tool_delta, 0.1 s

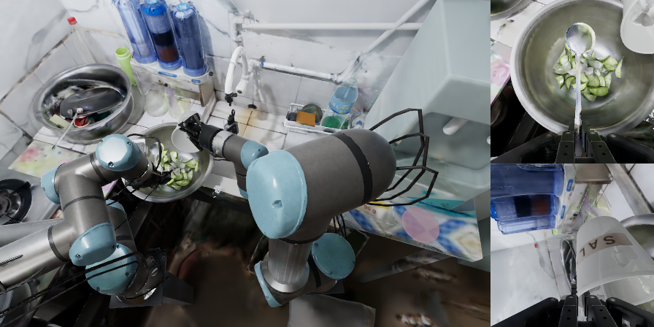R -197 672 539, -76 31 58, 12 93 -34, 9. L -282 746 366, -7 97 23, 99 4 15, 12. Camera 930, 1 86 51, 100 -1 0

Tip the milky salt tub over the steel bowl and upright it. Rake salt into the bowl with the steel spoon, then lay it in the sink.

R522508445473495507491 L511537500499501501488
